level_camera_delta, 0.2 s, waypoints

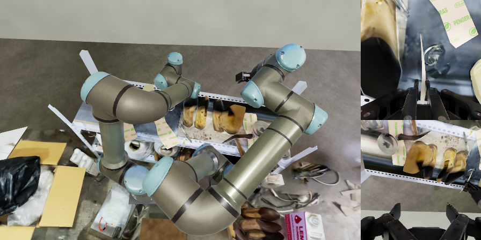R 312 657 555, -1 88 47, -100 0 -1, 88. L -14 1004 725, 0 100 0, -100 0 9, 15. Camera 1605, 1 88 48, 100 -2 0

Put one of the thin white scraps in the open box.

L455462473500499500490
